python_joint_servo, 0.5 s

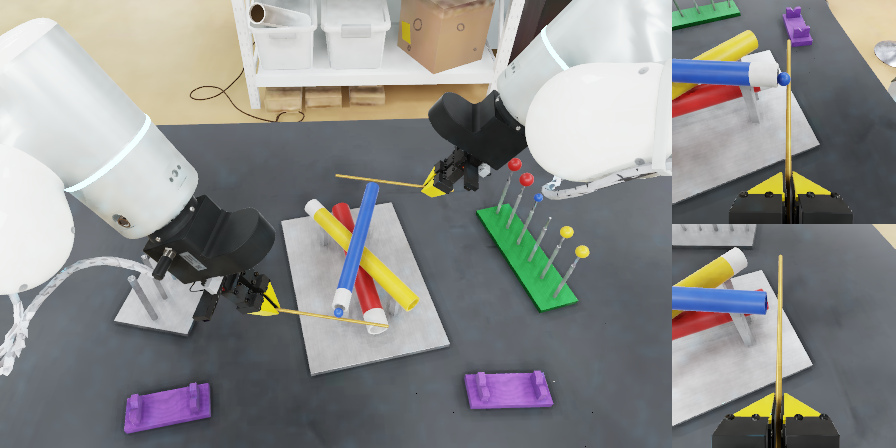R joints 24 -45 -12 100 -13 55 -53, 689 -129 90, 10 50 -86, 98 -21 0, 3. L joints 12 -34 -9 113 32 45 77, 492 108 87, -10 -49 -86, -98 20 0, 4. Camera 183 23 592, 66 -1 -75, -2 -100 -1
right.servo_j([0.421, -0.791, -0.216, 1.753, -0.226, 0.967, -0.924])
right.gripper.move(0.003)
left.servo_j([0.208, -0.588, -0.159, 1.966, 0.553, 0.788, 1.343])
left.gripper.move(0.004)

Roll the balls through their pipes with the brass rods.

right.servo_j([0.418, -0.795, -0.219, 1.759, -0.226, 0.975, -0.925])
right.gripper.move(0.000)
left.gripper.move(0.000)
